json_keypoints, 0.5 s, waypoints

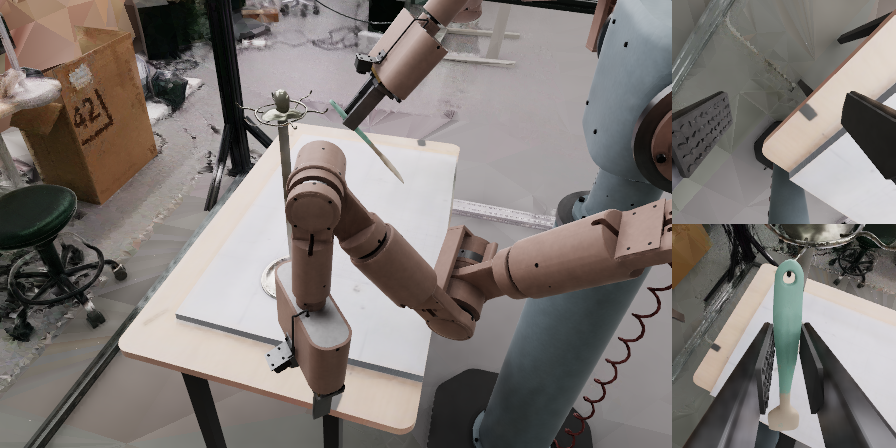R 472 55 392, 57 26 -78, 41 -91 0, 18. L 437 412 143, 5 0 -100, 66 -75 3, 82. Camera 286 791 769, 22 -75 -63, -96 -28 0
{"right": {"points": [404.3, 24.0, 486.2, 464.6, 72.0, 392.4, 480.2, 37.7, 392.4]}, "left": {"points": [431.2, 411.3, 262.9, 471.1, 373.7, 144.7, 403.7, 449.5, 141.4]}}

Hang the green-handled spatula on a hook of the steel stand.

{"right": {"points": [406.8, 24.8, 485.0, 470.9, 64.7, 391.2, 479.2, 46.4, 391.2]}, "left": {"points": [431.5, 411.4, 263.0, 471.3, 373.7, 144.8, 403.9, 449.6, 141.5]}}
